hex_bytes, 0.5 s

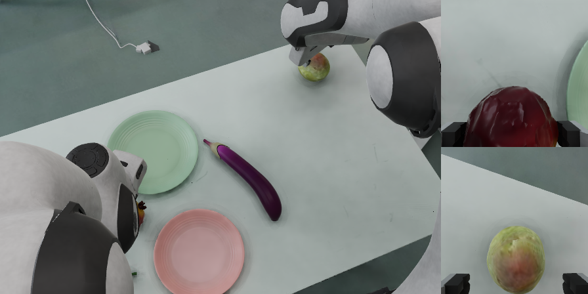R 243 823 654, 0 100 0, 76 0 65, 78. L -206 866 257, 0 100 0, 33 0 94, 74. Camera 921, 0 90 43, 100 0 0

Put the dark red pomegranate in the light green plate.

80080080080080080000083E8D460D8087F980D265
